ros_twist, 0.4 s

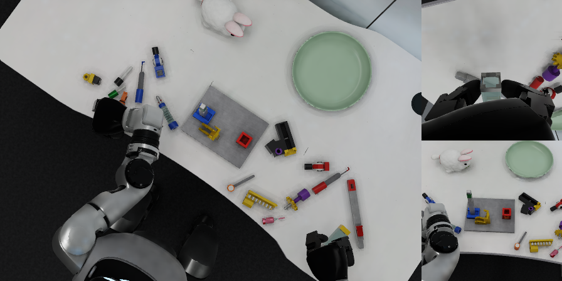R 255 -342 77, 48 -14 -87, 28 96 0, 23, tips -10 59 134, -11 91 131, -47 33 64. L 265 260 8, 0 0 -100, -11 99 0, 18, tips 4 69 123, 7 94 130, 44 39 55. Camera 242 -26 1392, 6 4 -100, 50 -87 0

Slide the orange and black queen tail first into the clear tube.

right_twist: {linear: {x: 0.000, y: 0.000, z: 0.000}, angular: {x: 0.00, y: 0.00, z: 0.00}}
right_gripper: {position: 0.000}
right_thumb: {thumb_x: 0.000, thumb_y: 0.000, thumb_z: 0.000}
right_index: {index_x: 0.000, index_y: 0.000, index_z: 0.000}
right_middle: {middle_x: 0.000, middle_y: 0.000, middle_z: 0.000}
left_twist: {linear: {x: 0.001, y: 0.004, z: 0.020}, angular: {x: 0.01, y: -0.01, z: 0.00}}
left_gripper: {position: 0.000}
left_thumb: {thumb_x: 0.000, thumb_y: 0.000, thumb_z: 0.000}
left_index: {index_x: 0.000, index_y: 0.000, index_z: 0.000}
left_middle: {middle_x: 0.000, middle_y: 0.000, middle_z: 0.000}
